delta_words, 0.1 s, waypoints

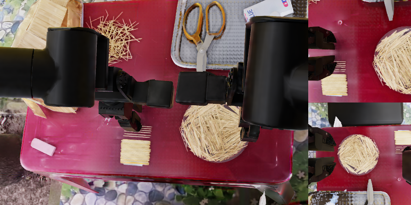R -25 776 185, -16 99 2, 13 0 99, 14. L -272 857 237, 0 100 0, -13 0 -99, 15. Camera 875, -25 93 28, 96 26 0

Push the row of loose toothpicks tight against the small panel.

R right 0 tipaway 0 open 1 L left 1 down 3 tipaway 0 open 1
